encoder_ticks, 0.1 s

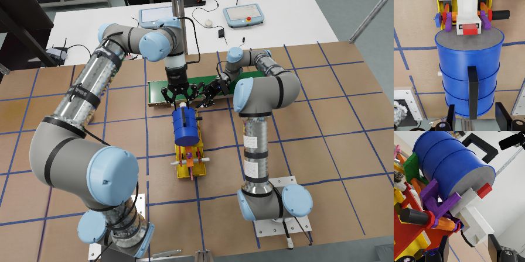R joints 88 -36 64 -27 -40 134, 526 -48 149, -59 81 2, 57 40 72, 48. L joints -113 -110 -69 -117 80 -21, 406 16 314, -47 -2 -88, 2 -100 2, 49. Camera -36 -11 1019, 42 -3 -91, -11 -99 -2
3047,1642,2771,1739,1593,3578,48,765,792,1259,719,2955,1812,49

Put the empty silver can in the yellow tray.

3047,1642,2771,1739,1593,3578,48,801,754,1316,698,2972,1845,50
